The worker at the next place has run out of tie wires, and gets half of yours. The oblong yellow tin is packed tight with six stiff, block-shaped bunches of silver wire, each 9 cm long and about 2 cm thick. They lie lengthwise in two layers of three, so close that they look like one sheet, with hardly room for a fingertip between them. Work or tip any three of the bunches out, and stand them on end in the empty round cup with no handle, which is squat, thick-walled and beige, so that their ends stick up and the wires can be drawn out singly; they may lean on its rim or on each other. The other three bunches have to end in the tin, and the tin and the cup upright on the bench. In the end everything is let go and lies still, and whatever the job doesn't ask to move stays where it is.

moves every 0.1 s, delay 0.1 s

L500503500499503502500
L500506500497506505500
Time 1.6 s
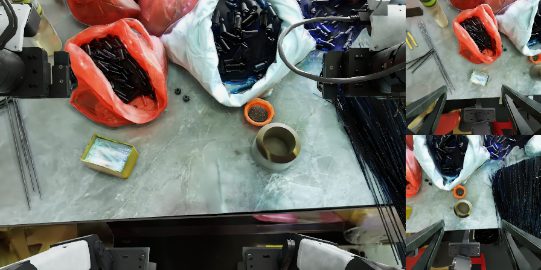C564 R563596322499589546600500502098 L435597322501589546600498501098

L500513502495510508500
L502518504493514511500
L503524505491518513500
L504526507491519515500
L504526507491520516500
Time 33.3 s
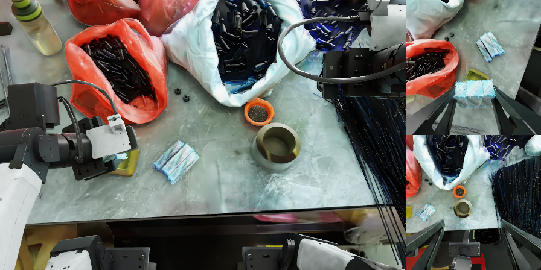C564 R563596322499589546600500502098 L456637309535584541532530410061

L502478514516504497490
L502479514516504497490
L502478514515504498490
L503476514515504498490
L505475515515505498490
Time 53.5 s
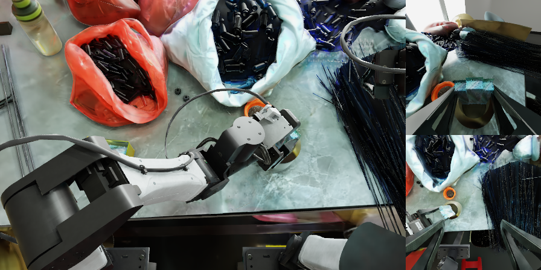C564 R581594322499587549600501502098 L550638321579533553556500417061

L499529500
L498530499
L497529498498500503490
L498526498498500503490
L497526498498500503490
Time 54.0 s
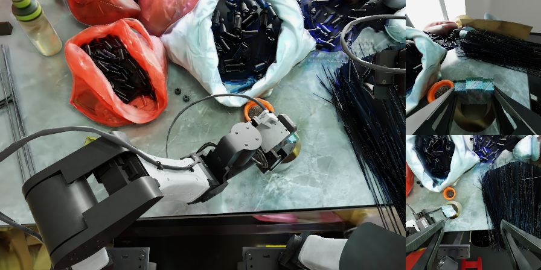C564 R581594322499587549600501502098 L550643321579531553556500417061

L497528499498500503490
L496530498498500504490
L496529498498500504490
L496525497498500504490
L496522498498500503490
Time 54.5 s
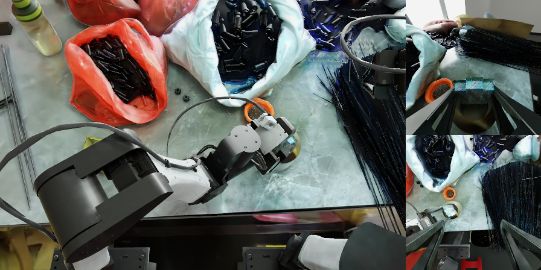C564 R581594322499587549600501502098 L551646321579531553556500417060

L496520498498500503490
L496521498498500504490
L496522497497500504490
L496523497497500504490
L496520497497500504490
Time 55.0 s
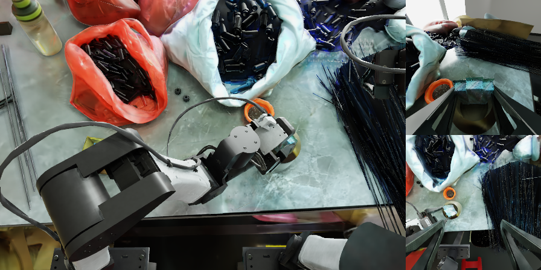C564 R581594322499587549600501502098 L551646321579530553556500417060

L497513498498500503490
L499504500
L500501500
hold
L500501500500500500522
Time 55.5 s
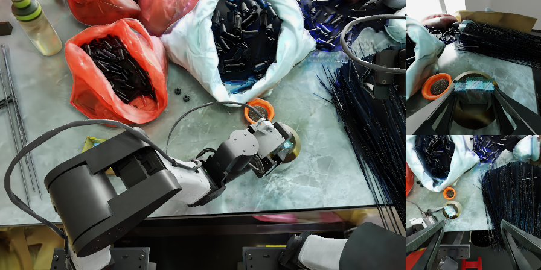C564 R581594322499587549600501502098 L550651321578534552556500417060

L500500500500500500522
L500501500500500500520
L499507499498500503500
L498510499498500504500
L498510498498500504500
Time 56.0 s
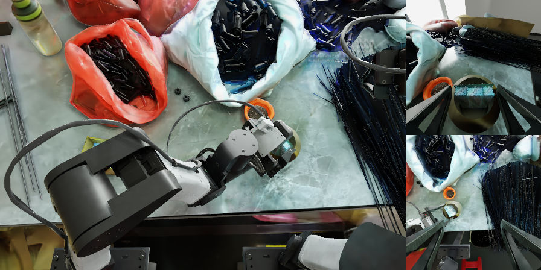C564 R581594322499587549600501502098 L550649321579530553556500417081

L498510499498500504500
L491511494495500508517
L485511490493500511517
L476501484490500515509
L469488479489500516500
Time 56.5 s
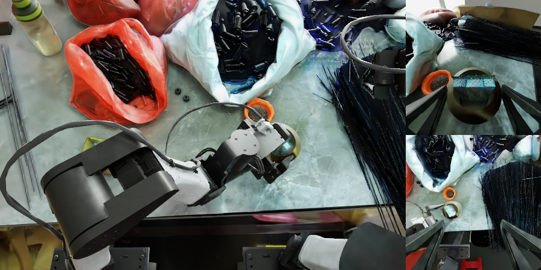C564 R581594322499587549600501502098 L548652320577539551556500417097

L472465481492500511500
L476452483495500507500
L484462489497500505500
L490473493498500503500
L493492496498500504500
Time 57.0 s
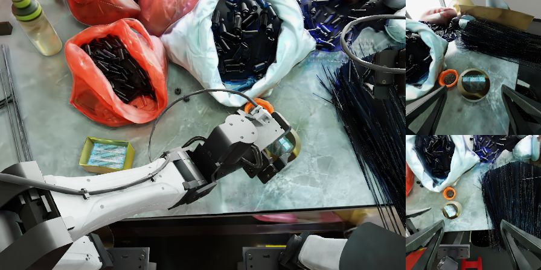C564 R581594322499587549600501502098 L541635315574546549556500417098

L494502496497500504500
L497498498
L500493499
L501490500
L501489501
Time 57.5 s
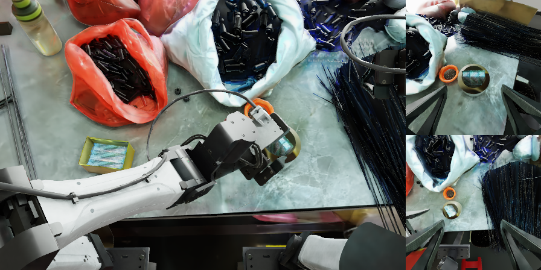C564 R581594322499587549600501502098 L539637313571551548556500417098

L501489501502500498500
L501491500
L501494500
hold
hold
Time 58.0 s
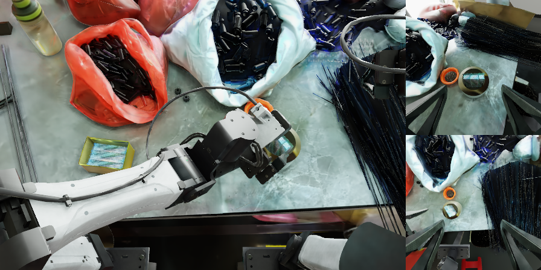C564 R581594322499587549600501502098 L539634314572549548556500417098

hold
hold
hold
hold
hold
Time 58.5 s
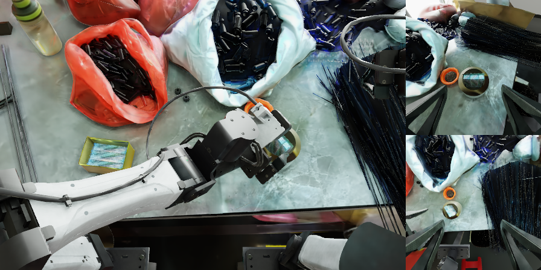C564 R581594322499587549600501502098 L539634314572549548556500417098

hold
hold
hold
hold
hold
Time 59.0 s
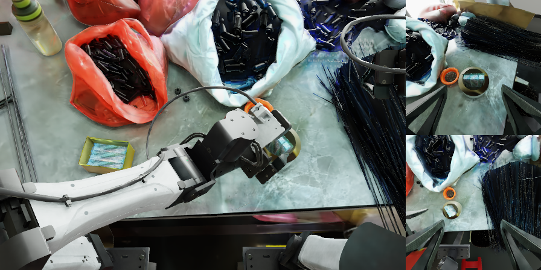C564 R581594322499587549600501502098 L539634314572549548556500417098

hold
hold
hold
hold
hold
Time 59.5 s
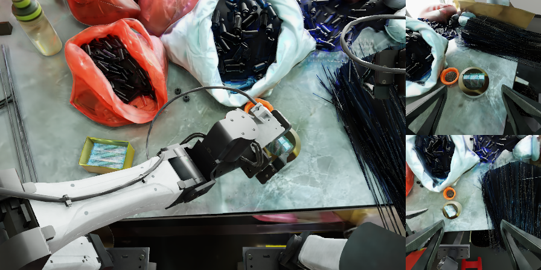C564 R581594322499587549600501502098 L539634314572549548556500417098

done
